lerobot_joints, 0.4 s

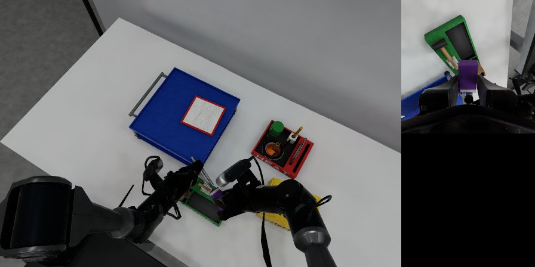R joints 24 118 -76 45 55 -63, 292 7 151, -16 55 -82, -88 30 37, 27. L joints -54 112 -29 -49 -61 -61, 330 109 157, 92 -13 -37, -31 35 -88, 7. Camera 167 1 835, 34 20 -92, 52 -86 0
{"right_j1.pos": 23.6, "right_j2.pos": 118.1, "right_j3.pos": -76.1, "right_j4.pos": 44.7, "right_j5.pos": 54.9, "right_j6.pos": -63.1, "right_grip.pos": 27, "left_j1.pos": -53.5, "left_j2.pos": 112.5, "left_j3.pos": -28.8, "left_j4.pos": -48.9, "left_j5.pos": -61.1, "left_j6.pos": -61.4, "left_grip.pos": 7}

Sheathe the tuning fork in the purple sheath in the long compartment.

{"right_j1.pos": 23.6, "right_j2.pos": 118.1, "right_j3.pos": -76.1, "right_j4.pos": 44.7, "right_j5.pos": 54.9, "right_j6.pos": -63.1, "right_grip.pos": 0, "left_j1.pos": -55.1, "left_j2.pos": 113.5, "left_j3.pos": -29.2, "left_j4.pos": -50.3, "left_j5.pos": -61.9, "left_j6.pos": -62.7, "left_grip.pos": 0}
